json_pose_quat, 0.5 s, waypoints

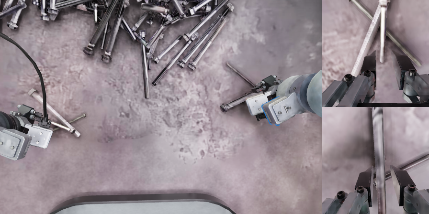R 313 -315 48, 1 0 -100, 91 42 1, 24. L 241 251 51, -5 -13 -99, -94 34 0, 20. Camera 304 5 702, -3 -9 -100, -1 -100 9
{"right": {"position": [0.313, -0.315, 0.048], "rotation": [0.002, 0.537, 0.844, 0.004], "gripper": 0.024}, "left": {"position": [0.241, 0.251, 0.051], "rotation": [0.057, 0.572, -0.817, 0.041], "gripper": 0.020}}

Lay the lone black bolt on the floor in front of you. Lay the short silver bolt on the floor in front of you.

{"right": {"position": [0.308, -0.313, 0.020], "rotation": [-0.004, 0.537, 0.843, 0.001], "gripper": 0.023}, "left": {"position": [0.240, 0.253, 0.018], "rotation": [0.058, 0.574, -0.816, 0.041], "gripper": 0.019}}
